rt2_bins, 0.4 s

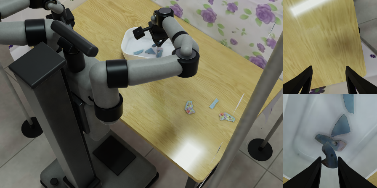R 466 3 84, 2 -1 -100, 54 84 0, 24. L 198 310 146, 0 0 -100, -94 34 0, 50. Base. Camera -359 -639 1260, 41 37 -84, 67 -74 0

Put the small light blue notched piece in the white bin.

0 111 193 104 131 130 107 201 128 128 128 128 128 128 113 128 128 128
